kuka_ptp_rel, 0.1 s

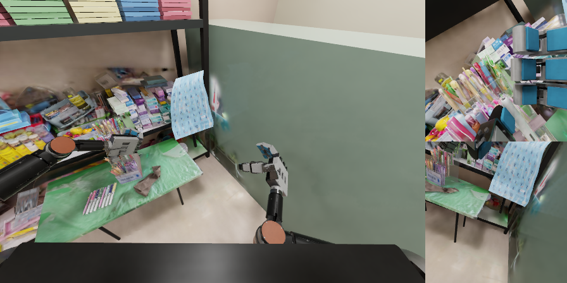R joints 116 -100 14 73 -67 -96 -38, 532 -169 320, 40 72 -57, -63 66 40, 140, tips -102 -33 150, -162 -198 129, -134 -218 125, -104 -235 124. L joints -139 -44 -39 67 -97 -41 -35, 722 509 290, 76 65 6, 65 -75 -11, 6, tips -99 74 130, -84 91 118, -54 98 107, -28 111 97. Torso joints 383. Base. Camera 127 -2 837, 73 0 -69, 0 -100 1

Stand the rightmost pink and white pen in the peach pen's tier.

R: GRIP(141.5)
L: PTP_REL {A1 0.74, A2 -0.22, A3 -0.21, A4 -0.33, A5 -0.30, A6 0.44, A7 0.84}
L: GRIP(4.9)
